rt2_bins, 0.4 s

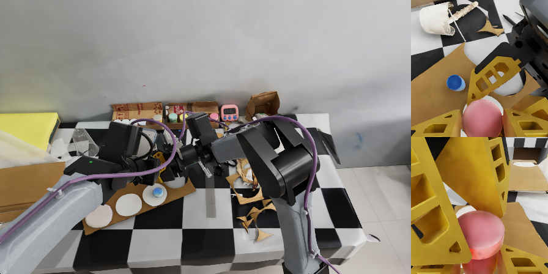R 307 121 113, -30 94 -15, 95 30 -3, 23. L 302 127 144, 62 -18 -76, -28 -96 0, 29. Camera -110 2 723, 66 -5 -75, -7 -100 0

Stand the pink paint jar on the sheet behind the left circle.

0 129 128 128 128 128 128 235 128 131 138 128 128 128 212
